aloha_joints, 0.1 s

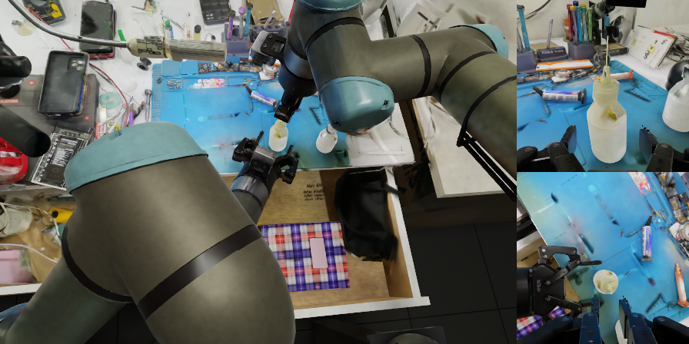R joints 98 -79 103 -116 -89 130, 521 -86 169, 4 2 -100, 86 -52 2, 23. L joints 30 -44 131 -235 -63 164, 509 -72 35, 77 -43 -47, -48 -87 0, 69. Camera 193 42 776, 32 -9 -94, -9 -99 6
[0.520, -0.767, 2.292, -4.107, -1.091, 2.871, 0.79, 1.714, -1.386, 1.796, -2.022, -1.559, 2.268, 0.26]

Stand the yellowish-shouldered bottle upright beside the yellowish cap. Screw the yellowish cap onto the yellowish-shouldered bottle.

[0.481, -0.839, 2.380, -4.113, -1.058, 2.847, 0.81, 1.704, -1.444, 1.782, -1.943, -1.556, 2.268, 0.36]
